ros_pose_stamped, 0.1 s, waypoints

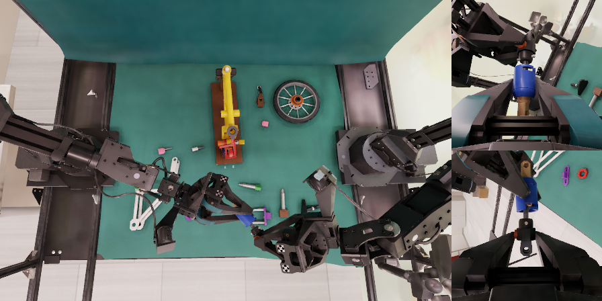R -219 -56 318, -9 80 -60, 27 -56 -78, 25. L -171 -21 306, -35 -93 -10, -37 24 -90, 27. Camera -150 25 793, 22 -2 -97, 0 -100 2
right_pose: {position: {x: -0.2187, y: -0.0556, z: 0.3179}, orientation: {x: -0.883, y: -0.141, z: -0.023, w: 0.447}}
right_gripper: {position: 0.0253}
left_pose: {position: {x: -0.1713, y: -0.0206, z: 0.3056}, orientation: {x: 0.032, y: -0.741, z: 0.616, w: 0.264}}
left_gripper: {position: 0.0268}

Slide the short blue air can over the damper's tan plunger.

right_pose: {position: {x: -0.2193, y: -0.0564, z: 0.3185}, orientation: {x: -0.883, y: -0.141, z: -0.020, w: 0.447}}
right_gripper: {position: 0.0000}
left_pose: {position: {x: -0.1729, y: -0.0210, z: 0.3063}, orientation: {x: 0.034, y: -0.741, z: 0.616, w: 0.264}}
left_gripper: {position: 0.0007}
